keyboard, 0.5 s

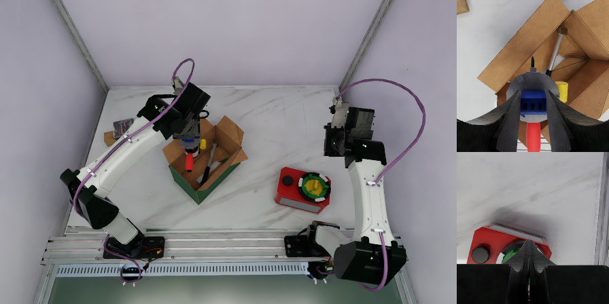R 324 727 458, -1 72 69, 100 0 2, 0. L -124 690 488, -3 77 64, 100 1 4, 30. Camera 960, 0 86 51, 100 0 0

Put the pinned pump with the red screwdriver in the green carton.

L> d3 f29 e1 x30
